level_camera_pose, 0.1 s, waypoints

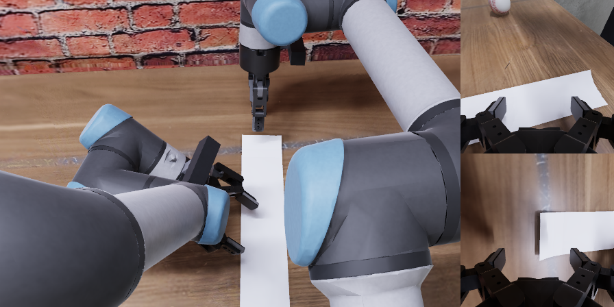R 53 743 714, -1 97 -26, -1 -26 -97, 84. L 26 745 460, 76 61 -23, -28 0 -96, 83. Camera 799, 0 77 64, 100 0 0
R513686429499597474499474403084 L506686365576561477472500404083

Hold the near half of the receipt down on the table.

R514686428500597474499474403045 L507687365576561478472500404045
